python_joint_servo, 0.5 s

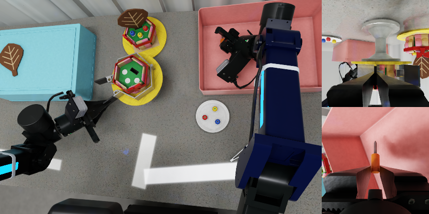R joints -11 158 133 -44 -32 -158, 590 -251 61, 36 51 -78, -34 -71 -62, 15. L joints -8 125 43 52 43 23, 413 78 120, 54 -76 -37, 82 58 0, 4. Camera 322 -210 726, 13 21 -97, 3 -98 -21
right.servo_j([-0.185, 2.757, 2.318, -0.770, -0.560, -2.754])
right.gripper.move(0.015)
left.servo_j([-0.131, 2.174, 0.748, 0.908, 0.757, 0.396])
left.gripper.move(0.004)

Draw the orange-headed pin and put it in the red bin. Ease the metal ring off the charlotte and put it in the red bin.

right.servo_j([-0.185, 2.774, 2.307, -0.746, -0.554, -2.756])
right.gripper.move(0.000)
left.servo_j([-0.133, 2.170, 0.743, 0.911, 0.748, 0.395])
left.gripper.move(0.000)
